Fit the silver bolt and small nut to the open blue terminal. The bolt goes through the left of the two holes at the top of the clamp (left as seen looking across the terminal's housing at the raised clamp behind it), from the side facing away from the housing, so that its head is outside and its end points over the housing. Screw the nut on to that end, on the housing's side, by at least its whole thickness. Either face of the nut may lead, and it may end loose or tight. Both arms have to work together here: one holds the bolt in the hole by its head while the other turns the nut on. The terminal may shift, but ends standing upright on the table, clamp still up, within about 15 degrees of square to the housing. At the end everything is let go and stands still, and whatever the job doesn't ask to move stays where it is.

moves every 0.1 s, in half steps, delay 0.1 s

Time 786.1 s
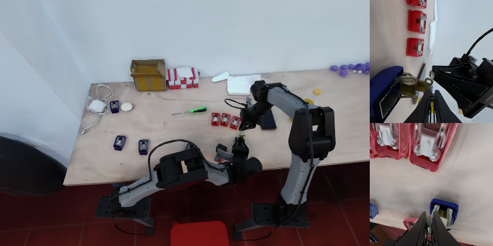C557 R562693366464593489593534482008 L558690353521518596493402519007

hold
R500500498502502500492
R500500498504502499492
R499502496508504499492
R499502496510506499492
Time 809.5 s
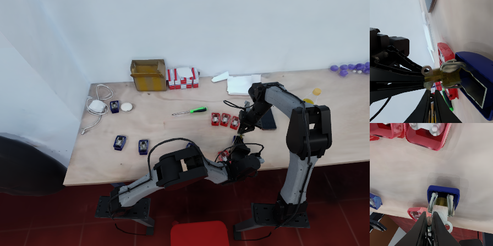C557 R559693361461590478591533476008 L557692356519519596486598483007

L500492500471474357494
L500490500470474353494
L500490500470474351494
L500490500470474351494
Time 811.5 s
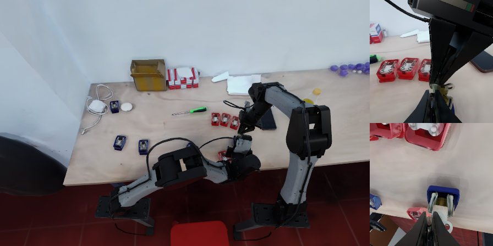C557 R559693361462590478591533476008 L558690355520520596598501479007

hold
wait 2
R502498502
R503498504 L500500502493492465494
R503498506 L500500502485486427494
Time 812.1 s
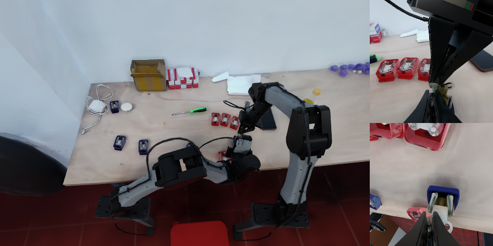C557 R559693361462590478591533476008 L558691355521520596598500479007

R501496506 L500500502478480394494
R501492506 L500500502476476376494
R501490506 L500500502473476369494
R501490508 L500500502472474365494
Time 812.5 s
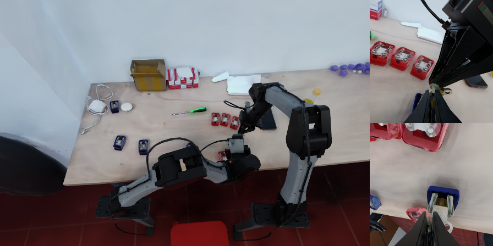C557 R560693361462590478591533475008 L558691355521520596589456489007

R501490508 L500500502472474363494
R501490508 L500498502472474361494
R499490508 L500498502472474363494
R499490508 L500500502472474363494
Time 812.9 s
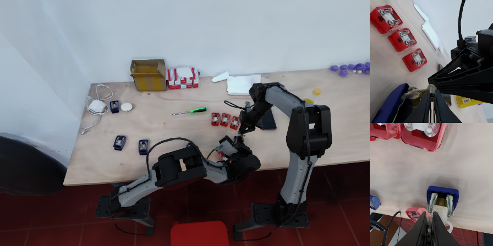C557 R560693361462590477591533475008 L558690355521519596545411508007

R499490508 L500500502479480400494
R499492506 L500498502489488437494
R499496504 L500498502495492466494
L500498502497496482494
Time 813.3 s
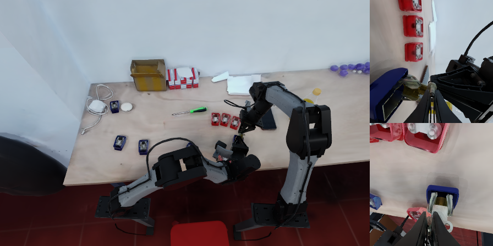C557 R560692362462590478591533476008 L557690355521519596501402519007

L500498502498496488494
L500498502499498490494
L500498502501498494494
hold
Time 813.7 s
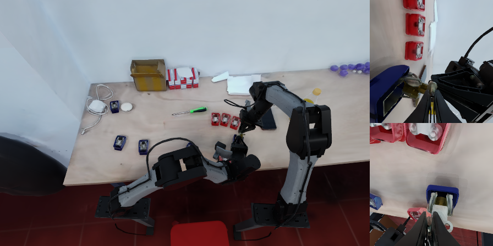C557 R560692362462590478591533476008 L557690355521519596494402520007

hold
hold
hold
R500498498
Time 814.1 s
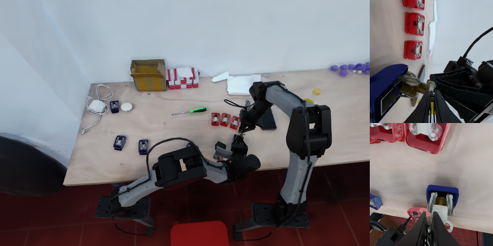C557 R560692362462590478591533476008 L557690356522518596493402520007

R497498496
R497498494 L498504500
R495498495 L498504500
R497498492 L498504500
R497498492 L500504500
R497498494 L500504500
R499498494 L500504500
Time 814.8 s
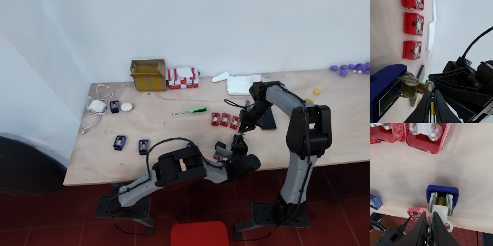C557 R560692362462590478591533476008 L557689356521518596493402519007

R499498494 L500504500
R499498494 L500504500
R497498494 L500504500
R497498494 L500504500
R499498494 L500504500
R499496494 L500504500
R497494496 L500504500
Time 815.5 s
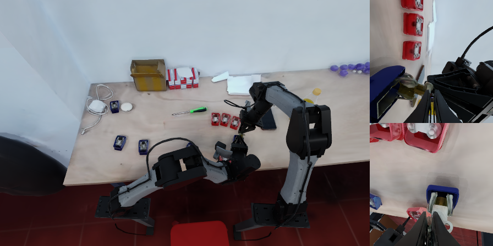C557 R560692361462590478591533476008 L557689356521517596493402519007

R498494498 L500504500
R498494500 L500504500
L500504500
L500504500
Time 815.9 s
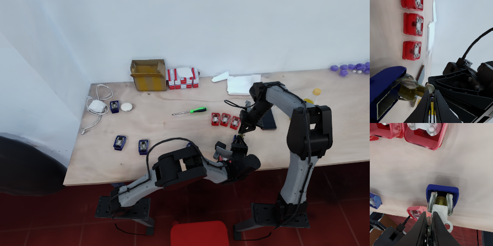C557 R560692361462590478591533475008 L557689356521517596493402519007

hold
L500504500
hold
hold
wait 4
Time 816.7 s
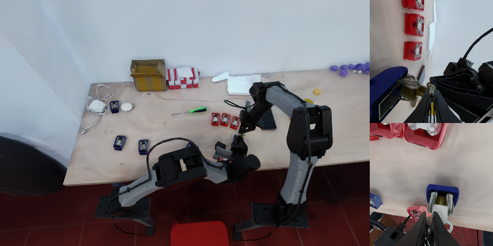C557 R560692361462590478591533476008 L557690356521518596493402519007

hold
hold
R498498500
hold
R496498501
R498498498
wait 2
R499500496
R499502496
R499502494
R499502494
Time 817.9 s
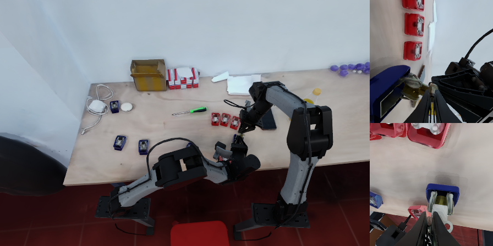C557 R560691361462590478591533476008 L557690356521518596493402519007

R499502494
R499502494
R499502496
R499502496
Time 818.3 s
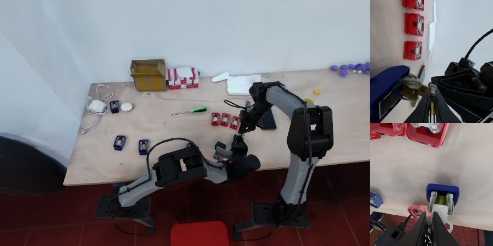C557 R560691361462590479591533476008 L557690355521518596493402519007

hold
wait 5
R500500498
hold
L502500500504504526494
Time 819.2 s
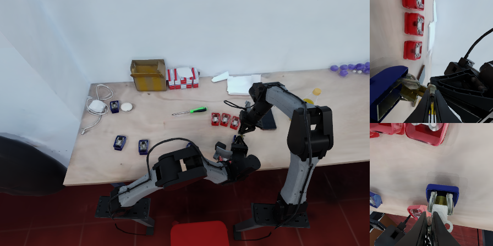C557 R559692360462590478591533476008 L557690355521518596493402519007

R500500498 L500500500509508549494
R498502498 L500500500514512571494
L500500500516514583494
L500500500517516586494
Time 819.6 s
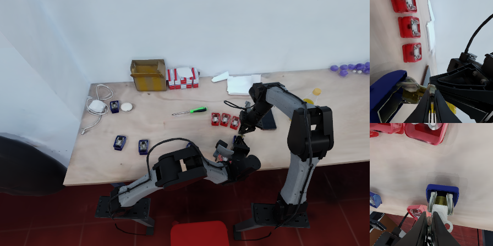C557 R559692360462590478591533476008 L558690355521518596514402515007

R498502498 L500500500517516588494
R496502499 L500500500517516590494
R496502499 L500500500518516592494
R496502499 L500500500518518592494
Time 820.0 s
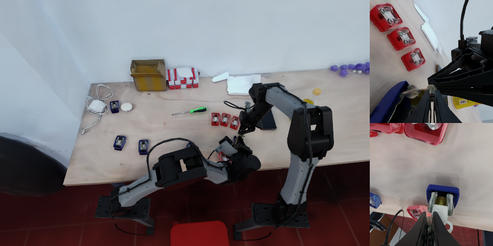C557 R559692360462590478591533476008 L558690355521518596553415504007

R496502499 L502500500518518592494
R496502499 L502500500518518592494
R496502501 L502500500518518592494
R496502501 L502500500514514569494
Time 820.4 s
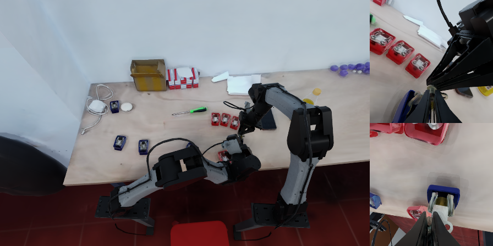C557 R559692360462590478591533476008 L558690355521519596584446492007

L502500500508510543494
L502502500503506524494
L502502500502504512494
L502502500501502506494
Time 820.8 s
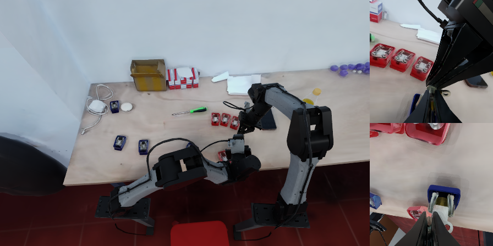C557 R559692360462590479591533476008 L558690355521519596593466487007

hold
hold
hold
R500502498
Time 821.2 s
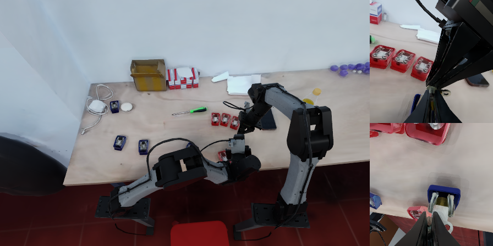C557 R559692360462590479591533476008 L558690355521519596594468486007

hold
R499502496 L502502500505506532494
R497502496 L502502500511512563494
R495500497 L502500500517516586494
R495500497 L502500500519520600494
